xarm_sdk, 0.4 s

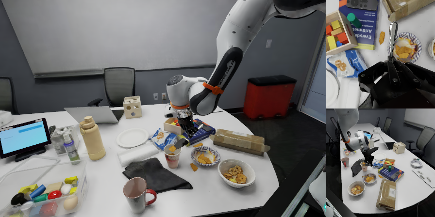R 537 107 139, 7 -31 -95, -100 -1 -7, 7. Camera 18 590 630, 77 -48 -42, -56 -83 -7
arm.set_servo_cartesian([536.9, 106.9, 139.3, -175.9, -18.3, -90.5])
arm.set_gripper_position(63)

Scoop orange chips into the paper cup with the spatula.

arm.set_servo_cartesian([538.4, 108.4, 150.6, -174.7, -25.8, -90.6])
arm.set_gripper_position(3)
